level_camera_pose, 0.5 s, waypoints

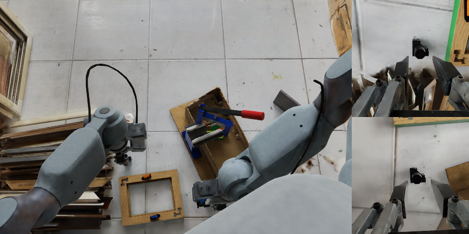R 111 1119 162, -12 99 -1, -14 0 99, 34. L -170 1126 302, 0 100 0, 15 0 -99, 34. Camera 1190, 0 93 37, 100 0 0
R528780290488599499486500599034 L458782326500600500515500401034

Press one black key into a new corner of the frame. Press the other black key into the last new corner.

R528787290489599499487500599032 L457788326500600500515500401032
